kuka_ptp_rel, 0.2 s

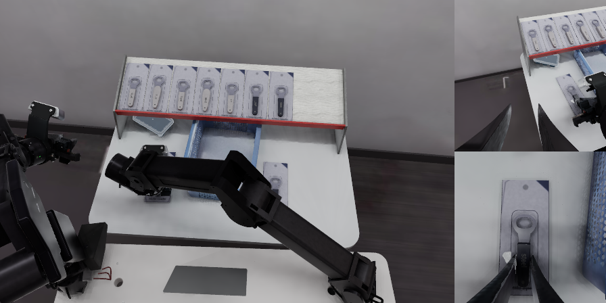R joints 68 153 125 -49 27 61, 280 173 18, 47 2 -88, 4 -100 0, 19. L joints 34 60 35 -23 38 35, 291 366 204, 75 -23 -62, -29 -96 0, 35. Camera -215 -36 943, 55 2 -83, 5 -100 1

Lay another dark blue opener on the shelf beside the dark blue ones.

R: PTP_REL {A1 -0.74, A2 -1.07, A3 4.52, A4 -5.81, A5 1.04, A6 0.72}
R: GRIP(0.0)
L: GRIP(36.1)
